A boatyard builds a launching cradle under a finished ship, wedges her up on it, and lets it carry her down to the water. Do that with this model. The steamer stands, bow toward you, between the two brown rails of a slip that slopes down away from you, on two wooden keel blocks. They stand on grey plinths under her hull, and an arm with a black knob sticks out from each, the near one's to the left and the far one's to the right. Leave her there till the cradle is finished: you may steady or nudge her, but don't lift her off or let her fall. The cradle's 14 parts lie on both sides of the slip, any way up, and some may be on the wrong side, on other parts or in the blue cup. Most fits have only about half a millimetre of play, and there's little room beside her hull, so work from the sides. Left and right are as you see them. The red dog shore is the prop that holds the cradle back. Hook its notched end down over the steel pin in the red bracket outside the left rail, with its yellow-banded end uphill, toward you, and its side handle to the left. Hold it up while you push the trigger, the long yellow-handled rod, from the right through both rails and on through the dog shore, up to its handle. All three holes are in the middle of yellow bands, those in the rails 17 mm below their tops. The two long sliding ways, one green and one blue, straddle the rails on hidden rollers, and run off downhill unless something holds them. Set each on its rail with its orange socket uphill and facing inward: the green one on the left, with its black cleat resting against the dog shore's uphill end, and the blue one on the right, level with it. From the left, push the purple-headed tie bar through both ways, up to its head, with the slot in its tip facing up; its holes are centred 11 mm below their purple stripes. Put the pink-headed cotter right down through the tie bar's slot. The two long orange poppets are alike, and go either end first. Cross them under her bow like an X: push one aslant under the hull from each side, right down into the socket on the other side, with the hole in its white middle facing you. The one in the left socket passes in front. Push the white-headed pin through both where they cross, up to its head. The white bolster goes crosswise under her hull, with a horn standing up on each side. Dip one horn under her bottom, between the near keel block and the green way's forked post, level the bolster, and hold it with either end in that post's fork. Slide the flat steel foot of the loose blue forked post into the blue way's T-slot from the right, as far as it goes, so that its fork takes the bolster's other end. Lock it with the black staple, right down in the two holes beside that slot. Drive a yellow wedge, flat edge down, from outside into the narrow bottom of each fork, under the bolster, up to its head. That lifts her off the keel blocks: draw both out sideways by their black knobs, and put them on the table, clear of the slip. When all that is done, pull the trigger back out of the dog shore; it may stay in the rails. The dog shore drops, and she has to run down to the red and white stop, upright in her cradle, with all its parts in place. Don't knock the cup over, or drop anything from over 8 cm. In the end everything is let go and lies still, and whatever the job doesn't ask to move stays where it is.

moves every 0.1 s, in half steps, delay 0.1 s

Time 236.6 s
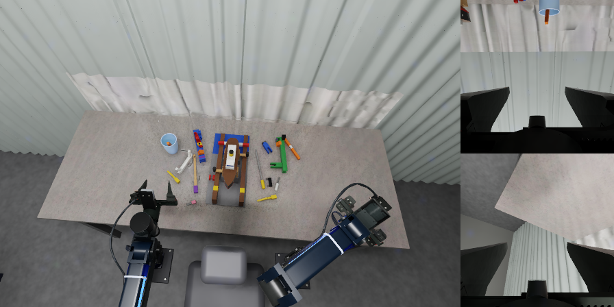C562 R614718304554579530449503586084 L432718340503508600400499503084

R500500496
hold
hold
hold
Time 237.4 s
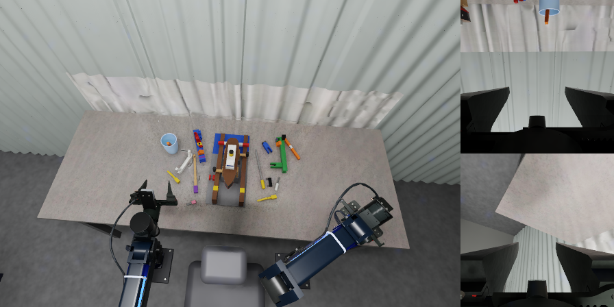C562 R615719305551580530447502585046 L432718340503508600400499503084

R514540593502474496486
R508542600503474495495
R498544601505474496500
R492544600506474494500
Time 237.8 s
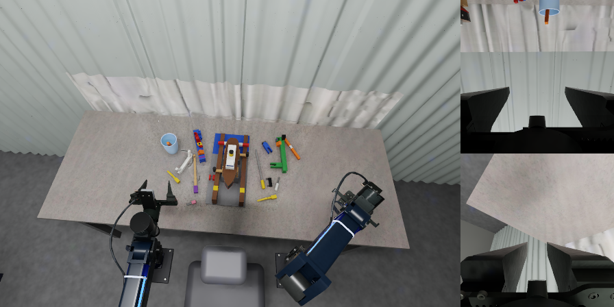C562 R615728322545581539433502574027 L432718340503508600400499503084

R482548597506474494500
R474548595505474496500
R465548590505476496500
R459550585505476496500
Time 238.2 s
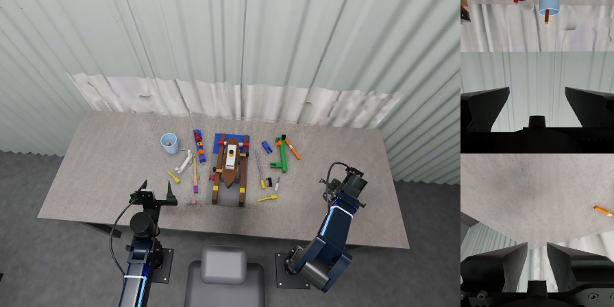C562 R611737338538580547421501561027 L432718340503508600400499503084

R455550576505478496500
R453546568506480497500
R457538554506484497500
R462534546504486497500
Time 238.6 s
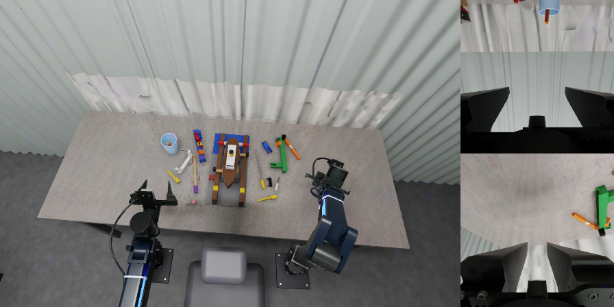C562 R600748353529578555411501546027 L432718340503508600400499503084

R475522530504492497500
R484514517501496498500
R496506507
R501504503
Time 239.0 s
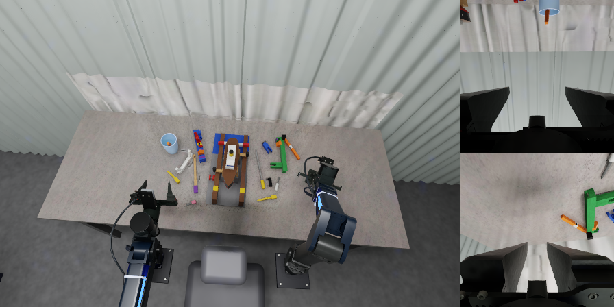C562 R595752358526577558408501540027 L432718340503508600400499503084

hold
hold
hold
hold
hold
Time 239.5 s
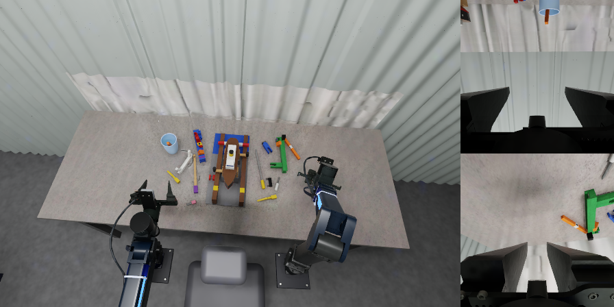C562 R595752358527578557409501541027 L432718340503508600400499503084

hold
R492506507501496498500
R483512511503494499500
R457530525503486499500
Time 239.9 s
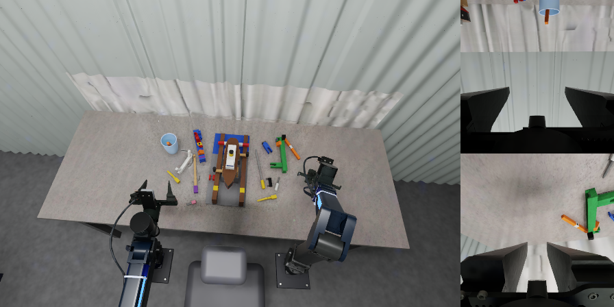C562 R595752359527577558409502541027 L432718340503508600400499503084

R436546536502480501500
R415556541503474499500
R409556540504472500500
R403556532505472498500
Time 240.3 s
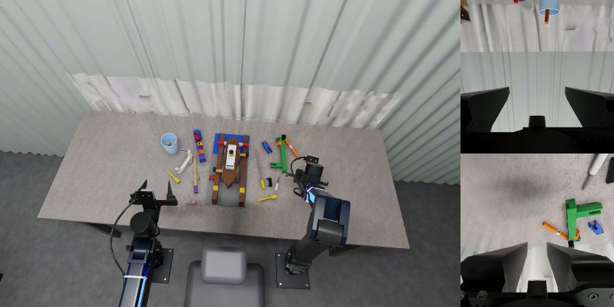C562 R582761365519577561404501528027 L432718340503508600400499503084

R400554526507472499500
R397554515506472501500
R396554508506472501500
R397550497506474501500
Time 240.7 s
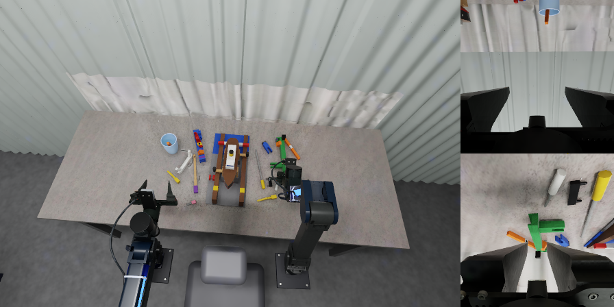C562 R563773369506575566400501509027 L432718340503508600400499503084

R401548490506474501500
R418544488504478500500
R433544485504482500500
R463546489504490500500
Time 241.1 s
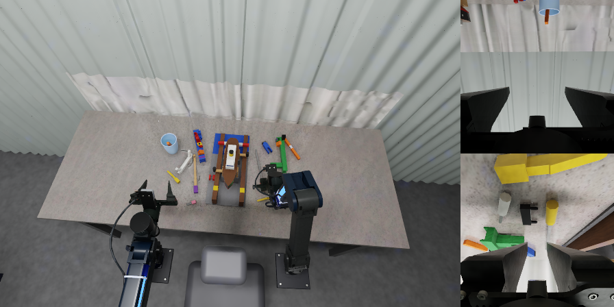C562 R546781367495574568400500492027 L432718340503508600400499503084

R483550493
R496544498
R498536499
R501522498
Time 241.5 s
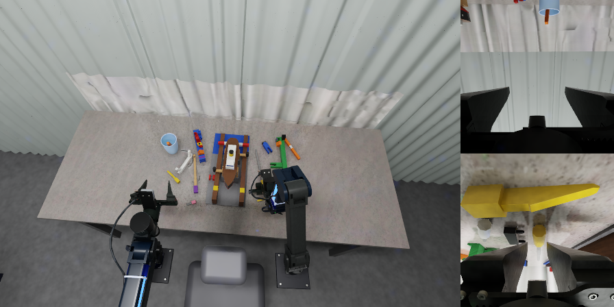C562 R541791366492572569401500488027 L432718340503508600400499503084

R502514496
R500506496
R501504494
R502504492497500501473
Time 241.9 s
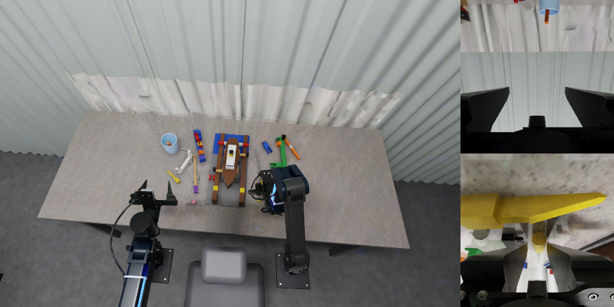C562 R541793367492572569401500489027 L432718340503508600400499503084

R502504492497500501473
R501504494497498501485
R499504493498498499485
R498504495498498499485
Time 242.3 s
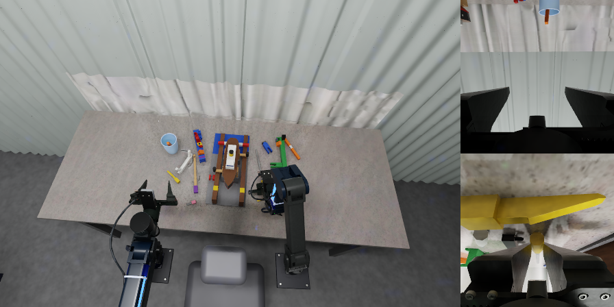C562 R541793366492572569401500489015 L432718340503508600400499503084

R500502496
R500504496
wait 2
R501492498
R501484498
R501462503498498499490
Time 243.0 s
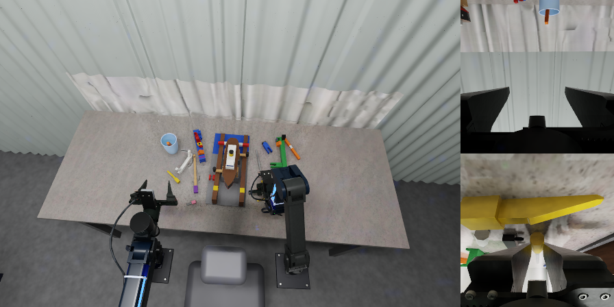C562 R541792365492572569401500489015 L432718340503508600400499503084

R501444507
R505434516497492494490
R511438517490486488490
R518436512483480484490
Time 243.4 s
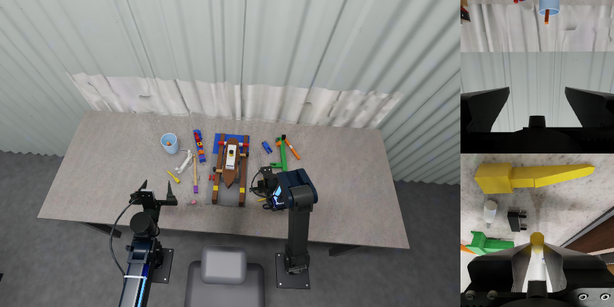C562 R542783367492574566401502485015 L432718340503508600400499503084

R521432507482476483490
R523422494480474482490
R525416484481472485490
R527424471478468486490
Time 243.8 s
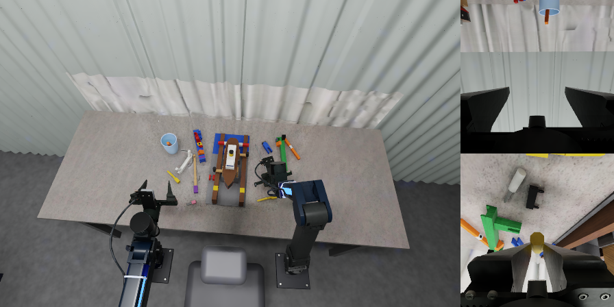C562 R545771368491581558404509473015 L432718340503508600400499503084

R530436464475464487490
R534470462470454488490
R537496465468446492490
R535510464471440498490
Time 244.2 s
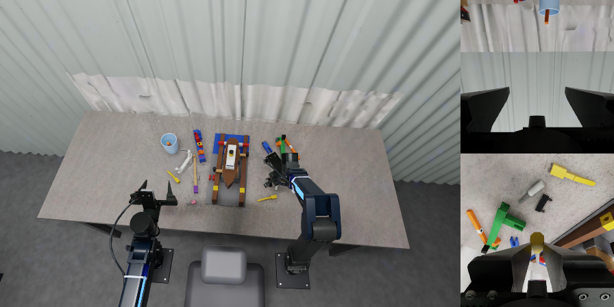C562 R553759362487591539415510449015 L432718340503508600400499503084

R533510463474438506490
R530500466479440514490
R525494466483442518490
R521486466490444527490
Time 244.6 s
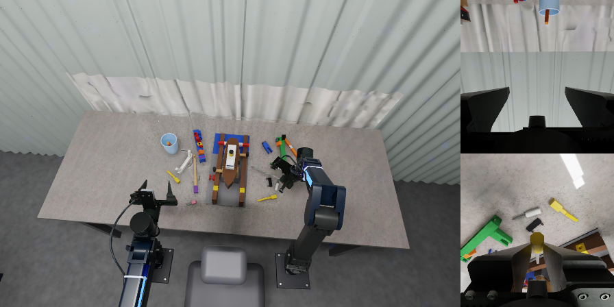C562 R560761356474595516437496422015 L432718340503508600400499503084

R521482466493444535490
R524496472501448541490
R522514476506452544490
R517550484511462542490
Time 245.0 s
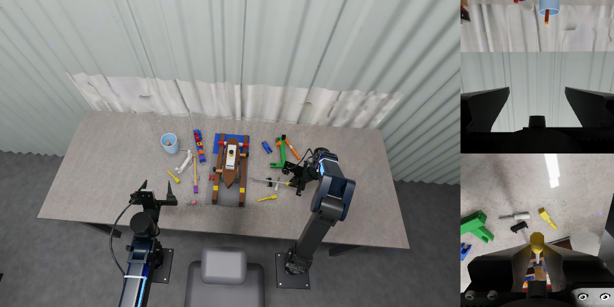C562 R567761351453588501466483407015 L432718340503508600400499503084

R514574491514470537490
R508582493515480531490
R507578495517484527490
R499564497516490522490
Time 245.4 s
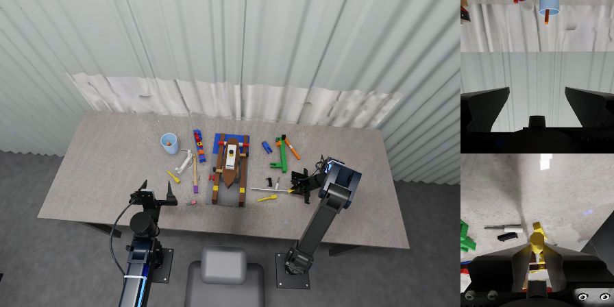C562 R571777348436577496486484402015 L432718340503508600400499503084

R492556498513492518490
R486534501509496514490
R485518503506500510490
R488502505503502506490
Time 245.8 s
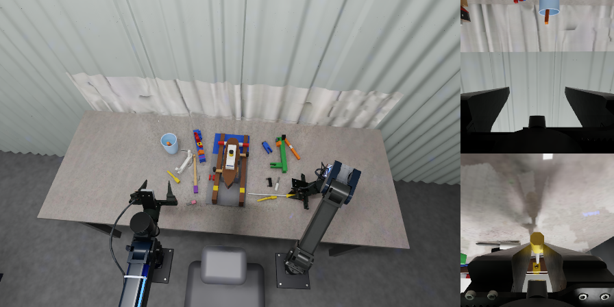C562 R570787347430572497492488401015 L432718340503508600400499503084

R489496503
R493494501
R493494501499502506490
R493492501499502506490
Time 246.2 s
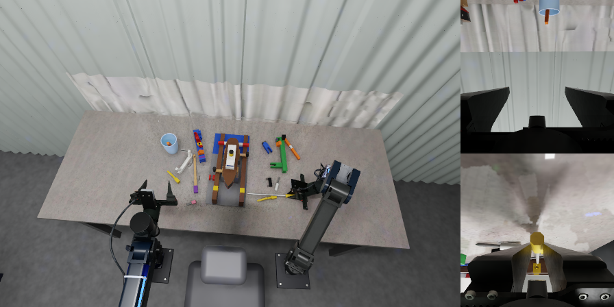C562 R569788347430572498492490401015 L432718340503508600400499503084

R493492501499502506490
R494494499
R498496499
hold
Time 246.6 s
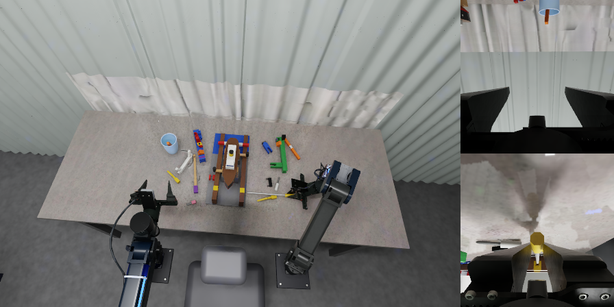C562 R569787347429570499492490401015 L432718340503508600400499503084

hold
hold
hold
R493502501499502502490
R487502500500502504490
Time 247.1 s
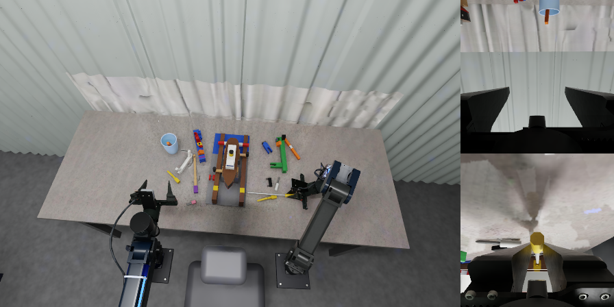C562 R569787347428570499492489401015 L432718340503508600400499503084

R488502501
R495500502
hold
hold
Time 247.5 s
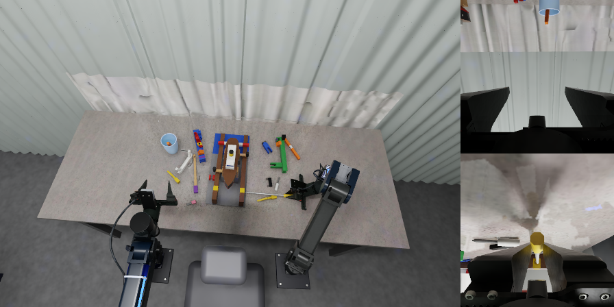C562 R567787347427568499492489401015 L432718340503508600400499503084

R494500503
R489500503
R489500503
R490498506
R487498507
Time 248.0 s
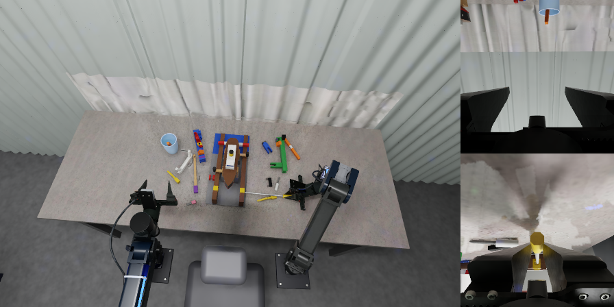C562 R566788347427568499491489401015 L432718340503508600400499503084

R490498506
R494498506
R498496504
R501496503
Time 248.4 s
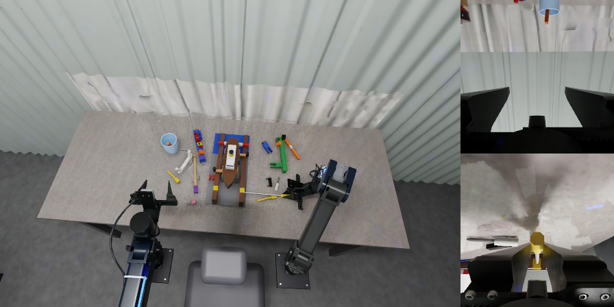C562 R563788347427568499491489401015 L432718340503508600400499503084

hold
hold
hold
hold
hold
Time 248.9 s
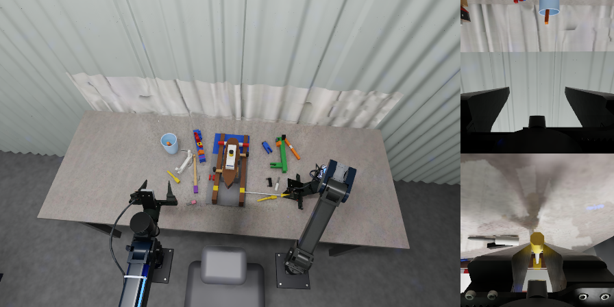C562 R564787348427568499491489401015 L432718340503508600400499503084

hold
R483500502
R467500503
R459502505
R457500509
R460502508
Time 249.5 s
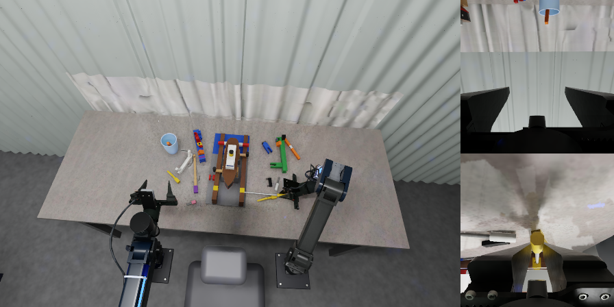C562 R558787348427568499491489401015 L432718340503508600400499503084

R460500508
R460502508
R460502508
R460500508
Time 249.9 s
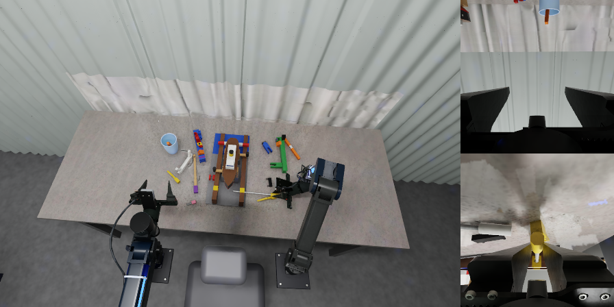C562 R551787348427569499491489401015 L432718340503508600400499503084

R459500510
R463500510
R468502508
R474502506
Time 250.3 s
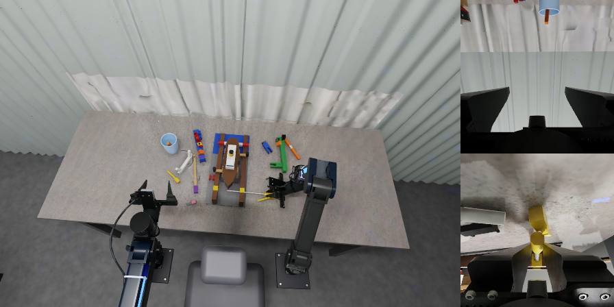C562 R543787349427569499491489401015 L432718340503508600400499503084

R484502505
R488500505
R488500505
R486500506
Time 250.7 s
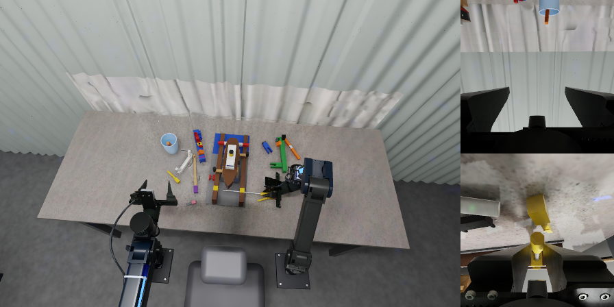C562 R539787349427569499491488401015 L432718340503508600400499503084

R486500506
R483500507
R487502507
R494502506
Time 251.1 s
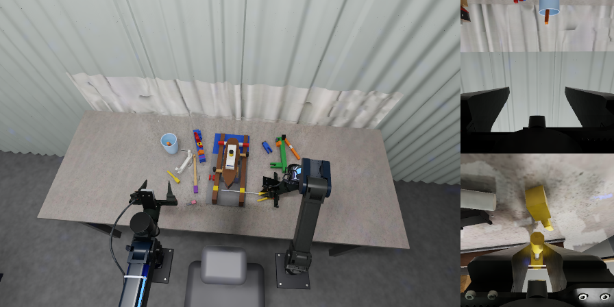C562 R537787350427569499491488401015 L432718340503508600400499503084

R500500504
hold
hold
hold
hold
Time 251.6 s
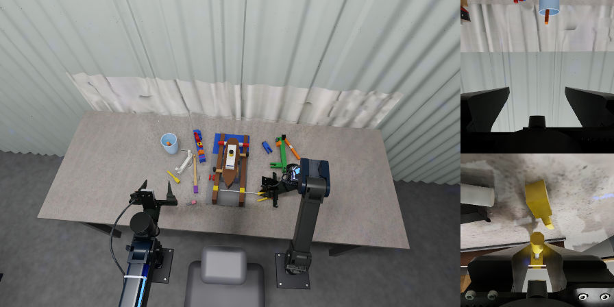C562 R536787350427569499491488401015 L432718340503508600400499503084

R496500503
R495498502501500498490
R495498502
hold
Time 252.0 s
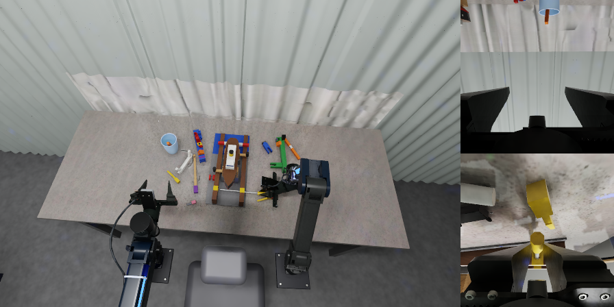C562 R536787350427569499490489401015 L432718340503508600400499503084

R495502502
R490502502
R492500502
R489500503
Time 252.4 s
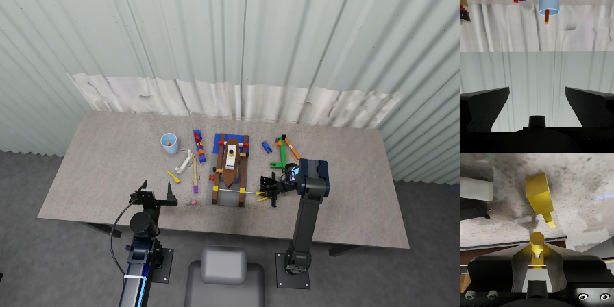C562 R534787350428569499490489401015 L432718340503508600400499503084

R487500502
R489502503
R496500503
hold
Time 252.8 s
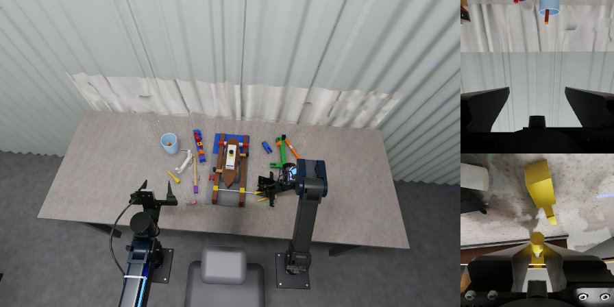C562 R532787351428569499491489401015 L432718340503508600400499503084

hold
hold
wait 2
R495502502
R488502501
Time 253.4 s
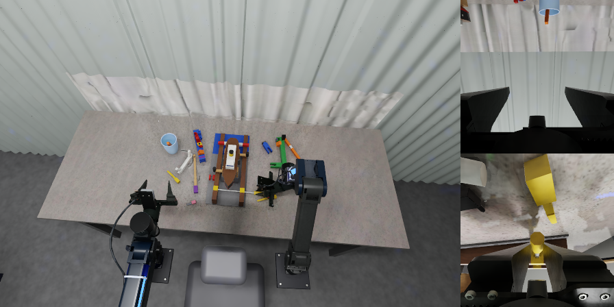C562 R532787351428569499491489401015 L432718340503508600400499503084

R485500503
R484500505
R488500505
R495500502
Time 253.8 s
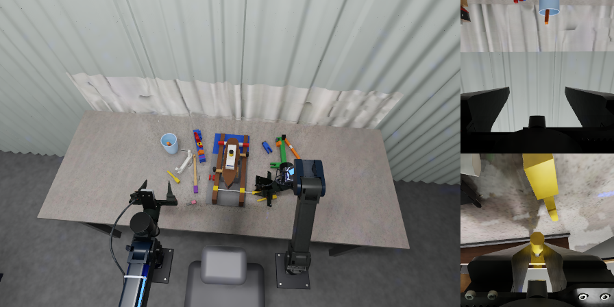C562 R529787351428569499491489401015 L432718340503508600400499503084

hold
hold
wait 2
R502502501502500501514
R502502501502500501513
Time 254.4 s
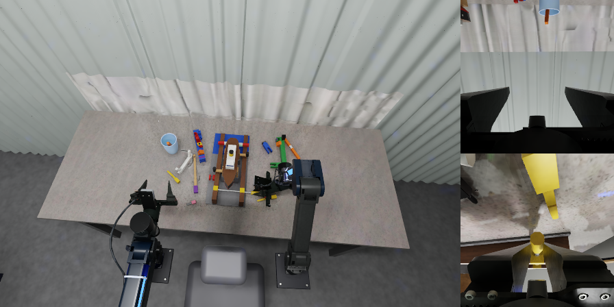C562 R528787351428569499491489401016 L432718340503508600400499503084

R500500500500500500511
hold
hold
hold
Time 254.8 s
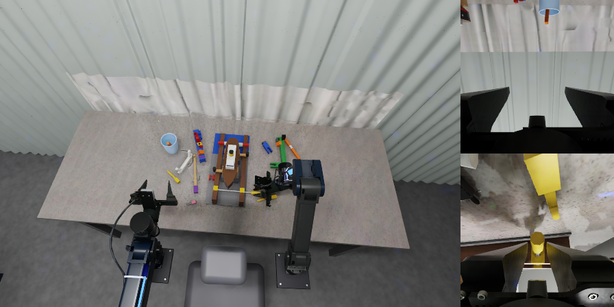C562 R528787351428569500491490401027 L432718340503508600400499503084

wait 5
R504494502 L501492503498500508460
R508486502 L500486504494502515460
R513470500500498504500 L500468516488504539466
R523456499501496507500 L504456527481508558486
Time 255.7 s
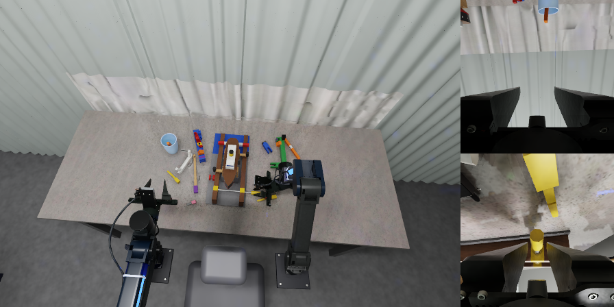C562 R529785351428569499491489401027 L432715341503511599400493504046

R529452493503494520500 L507448547477514574495
R530456486505492532500 L507452558475516582500
R530486486510496541500 L509464573475520586500
R529516488512500545500 L511470581473524585500
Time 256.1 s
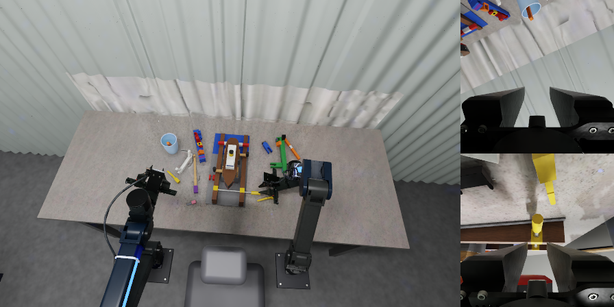C562 R534778351419558499494491401027 L434705350503526596413453516037

R524540493516504538500 L515486592474528583500
R521546495517506532500 L516496597473532581500
R514536496512504520500 L520514603474536579500
R509522496509504514500 L522524607473538576500
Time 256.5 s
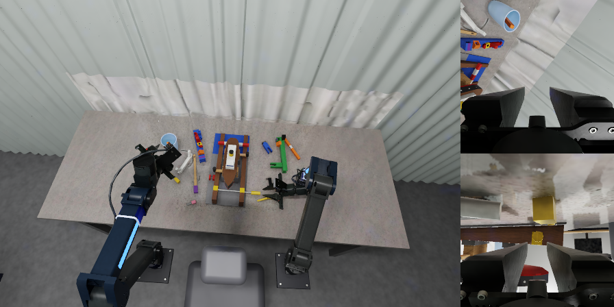C562 R539785350408539506492497400027 L437702368502544590451422540037

R502508496503502506500 L526540609474540574500
R500502496 L527552607473542572500
R500502496500500500473 L529568599473544567500
R500502496500500500473 L529578595475544564500
